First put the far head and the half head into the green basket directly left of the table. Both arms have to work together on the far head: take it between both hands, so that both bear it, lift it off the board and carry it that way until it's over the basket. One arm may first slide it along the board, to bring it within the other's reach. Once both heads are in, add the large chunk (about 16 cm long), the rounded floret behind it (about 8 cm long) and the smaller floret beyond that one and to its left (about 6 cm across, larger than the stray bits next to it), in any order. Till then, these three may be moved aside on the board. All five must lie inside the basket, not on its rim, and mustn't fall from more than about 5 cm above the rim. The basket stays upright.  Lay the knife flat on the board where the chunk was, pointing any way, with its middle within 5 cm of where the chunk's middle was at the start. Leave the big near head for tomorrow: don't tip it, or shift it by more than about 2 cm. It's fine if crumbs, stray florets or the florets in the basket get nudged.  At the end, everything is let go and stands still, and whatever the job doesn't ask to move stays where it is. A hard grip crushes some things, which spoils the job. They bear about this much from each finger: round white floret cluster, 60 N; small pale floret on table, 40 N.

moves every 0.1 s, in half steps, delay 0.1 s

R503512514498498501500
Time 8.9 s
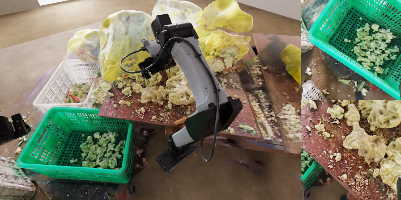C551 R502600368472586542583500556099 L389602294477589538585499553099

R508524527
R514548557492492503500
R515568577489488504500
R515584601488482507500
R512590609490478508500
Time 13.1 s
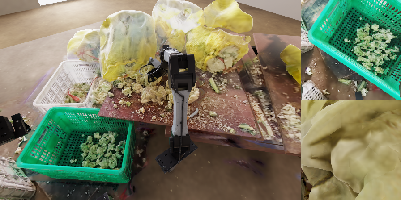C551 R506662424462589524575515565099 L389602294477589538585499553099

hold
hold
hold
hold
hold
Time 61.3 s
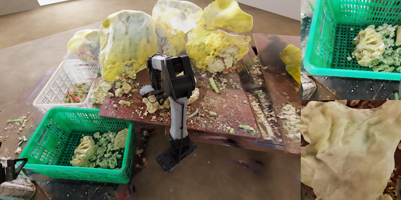C551 R511664382506598484462517591098 L370635285499575566600499504098

hold
hold
hold
R500498500500500500460
R500498500500500500460
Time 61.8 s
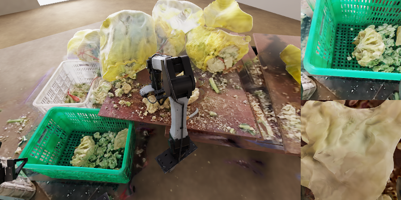C551 R511664382506598484462517591091 L370635285499575566600499504098

R498498505503500501460
R498498505503500501460
R497498503503500501460
R497498503
R497498503
R497498503
R499498503
R499498504
R499498503
R499498503
R499498503
R499498503
R499498503
R499498503
R499498503
R499498503
R485486495
R474472486
R459456474
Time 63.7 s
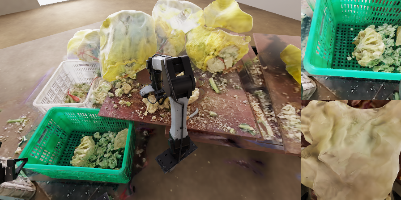C551 R511664382506598484462517591084 L370635285499575566600499504098

R446440462
R431422444
R425410429493506498490
R417408417492508496490
R415410407490510495490
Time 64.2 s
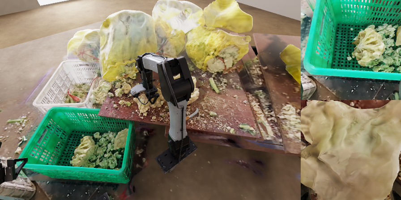C551 R496656377503599489457511590084 L370635285499575566600499504098

R410424399488512491490
R405436396488514491490
R397458391488514491490
R394476389488516491490
R391494393488516490490
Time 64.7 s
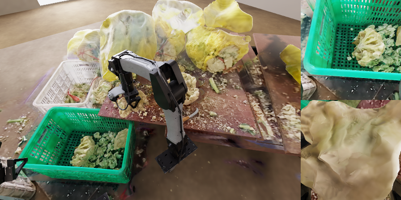C551 R472644360501599490455510589084 L370635285499575566600499504098

R388504396487518488490
R385506401489518487490
R386504403491518488490
R394516407493516488490
R401532408493516486490
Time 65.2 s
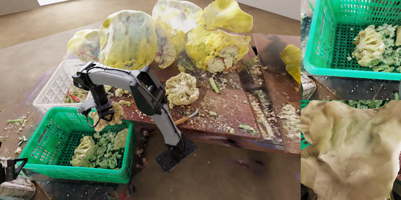C551 R443645341500599488455511589084 L370635285499575566600499504098

R425566423492514484490
R441592438493514486490
R470614460495512487490
R479624478497512491490
R492630490497510492490
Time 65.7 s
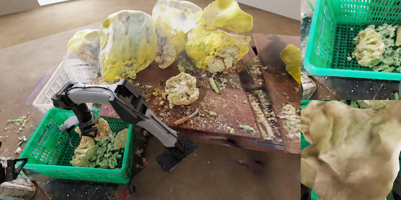C551 R428660328504599485458515590084 L370635285499575566600499504098

R492632495499508496490
R492608496
R492582495
R490546495
R496524495
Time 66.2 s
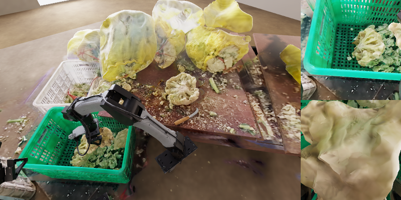C551 R427681328505599485461516591084 L370635285499575566600499504098

R502514493499502496515
R509512490497502492515
R514512491497502491514
R514512491497502491500
R514512491498502490500
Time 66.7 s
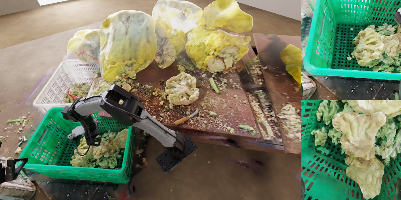C551 R425682328501599485461514591098 L370635285499575566600499504098

R514512493498502490500
R511510494499500492500
R506504498
hold
R499496503
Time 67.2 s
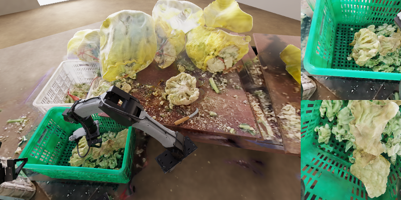C551 R427684327506599484462517591098 L370635285499575566600499504098

R499496503
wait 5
R498472505
R496446508
R495396510
R500356511500502500500
